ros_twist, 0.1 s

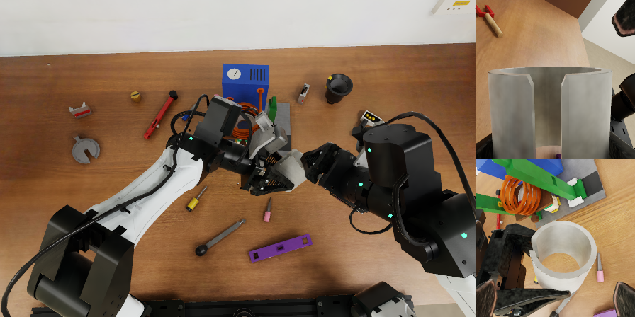R 253 -128 272, 56 33 -76, -32 -76 -56, 76. L 271 -78 186, -22 -91 -36, -86 1 50, 65. Camera 70 30 787, 37 -2 -93, -3 -100 1

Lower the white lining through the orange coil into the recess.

right_twist: {linear: {x: 0.001, y: -0.002, z: -0.005}, angular: {x: 0.00, y: 0.00, z: 0.00}}
right_gripper: {position: 0.076}
left_twist: {linear: {x: 0.000, y: 0.000, z: 0.000}, angular: {x: 0.00, y: 0.00, z: 0.00}}
left_gripper: {position: 0.024}
